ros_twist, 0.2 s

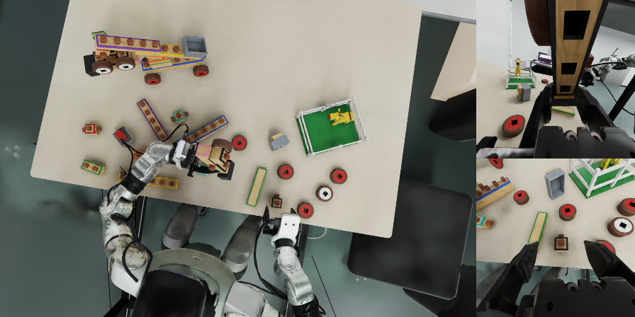R 208 -193 86, 72 18 -67, 15 -98 -11, 71. L 292 12 166, 6 -98 19, -97 -1 23, 31. Camera 268 -50 935, 7 1 -100, 25 -97 0

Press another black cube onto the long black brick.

right_twist: {linear: {x: 0.007, y: 0.000, z: -0.039}, angular: {x: -0.15, y: 0.00, z: 0.00}}
right_gripper: {position: 0.072}
left_twist: {linear: {x: 0.000, y: 0.000, z: 0.000}, angular: {x: 0.00, y: 0.00, z: 0.00}}
left_gripper: {position: 0.000}
